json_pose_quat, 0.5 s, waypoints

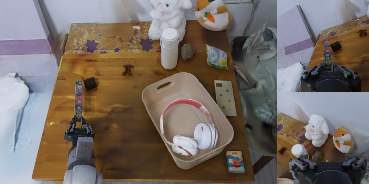R 665 -216 333, 56 9 -83, 16 -99 -1, 102. L 546 337 81, 92 -1 -39, -18 -90 -40, 20. Camera 65 199 878, 53 -10 -84, -29 -95 -8
{"right": {"position": [0.665, -0.216, 0.333], "rotation": [0.027, -0.952, -0.075, -0.295], "gripper": 0.102}, "left": {"position": [0.546, 0.337, 0.081], "rotation": [0.119, -0.813, 0.190, -0.537], "gripper": 0.020}}

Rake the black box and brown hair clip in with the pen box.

{"left": {"position": [0.522, 0.351, 0.046], "rotation": [0.026, -0.840, 0.053, -0.540], "gripper": 0.013}}
